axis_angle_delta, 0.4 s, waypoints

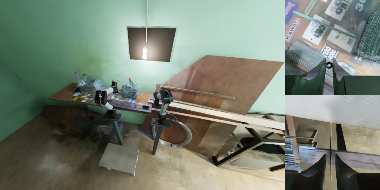R 236 -235 1, 30 3 -95, 4 -100 -1, 16. L 322 366 148, 73 33 -60, 42 -91 1, 11. Camera -632 -168 934, 77 11 -63, 14 -99 0

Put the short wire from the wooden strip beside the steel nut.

right position: -0.4 -0.2 -0.4; rotation: -0.51 0.86 0.03 0.9; gripper: 1.4
left position: -1.6 -5.6 -1.7; rotation: -0.04 0.38 -0.92 7.8; gripper: 0.0
